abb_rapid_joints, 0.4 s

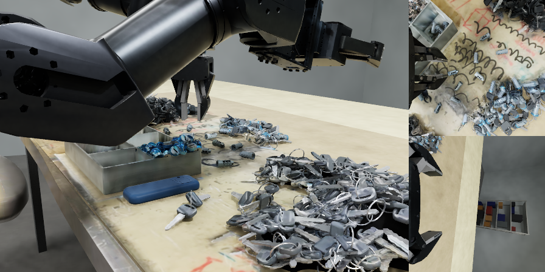R joints -1 -10 0 -118 -7 43 4, 566 -239 194, 95 11 -28, 12 -99 3, 107. L joints -67 25 -95 -99 162 -30 77, 412 20 76, 0 0 -100, 68 -73 0, 29. Camera 6 -637 226, 54 81 -25, 83 -55 1
T_ROB_R: MoveAbsJ [-1.1,-9.7,-0.1,-117.7,-7.5,42.7,3.7], vmax, fine, tool0;
T_ROB_R: g_MoveTo 106.6;
T_ROB_L: MoveAbsJ [-67.0,25.0,-94.9,-98.6,162.0,-29.6,77.0], vmax, fine, tool0;
T_ROB_L: g_MoveTo 28.5;

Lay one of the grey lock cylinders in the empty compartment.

T_ROB_L: MoveAbsJ [-64.3,22.2,-93.9,-94.9,162.1,-37.1,75.7], vmax, fine, tool0;
T_ROB_L: g_MoveTo 27.8;
